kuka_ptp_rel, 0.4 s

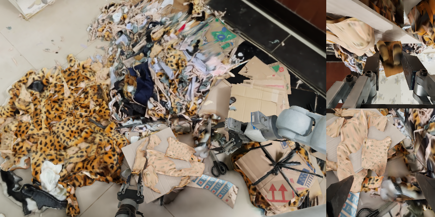R joints -30 22 -43 101 39 -10 -29, 357 -151 202, 19 66 -72, 93 -36 -8, 85. L joints 60 -34 52 -104 140 20 45, 300 147 131, 80 -28 -52, 33 94 0, 27. Camera 119 82 1181, 37 -8 -93, -20 -98 0

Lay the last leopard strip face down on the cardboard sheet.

R: GRIP(86.5)
L: PTP_REL {A1 0.03, A2 -0.05, A3 -0.04, A4 0.04, A5 0.02, A6 -0.02, A7 0.00}
L: GRIP(17.4)
